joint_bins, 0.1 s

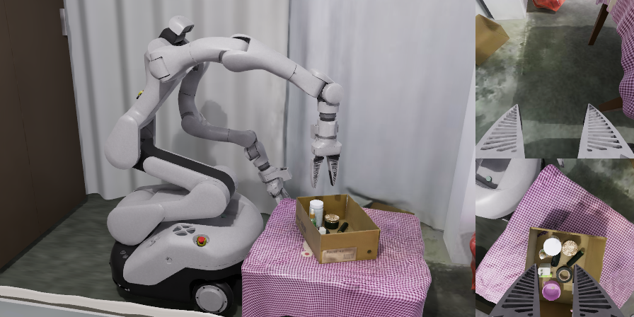R joints 62 -19 -146 -63 41 8 62, 602 -198 193, 0 0 -100, 87 50 0, 65. L joints 67 1 1 -102 1 55 0, 433 230 -143, 50 1 -86, -2 -100 -2, 119. Base. Camera 679 -1846 878, -22 91 -34, 97 23 0

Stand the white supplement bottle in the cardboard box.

done
